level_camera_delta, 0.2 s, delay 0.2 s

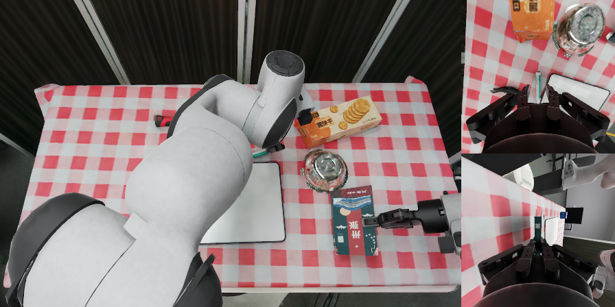R 336 819 165, -87 49 -1, -49 -87 0, 8. L 91 815 386, -1 100 0, 33 0 -94, 38. Camera 897, -1 92 39, 100 1 0

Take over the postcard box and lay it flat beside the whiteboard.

R500524501501500500492 L498539503500500500499
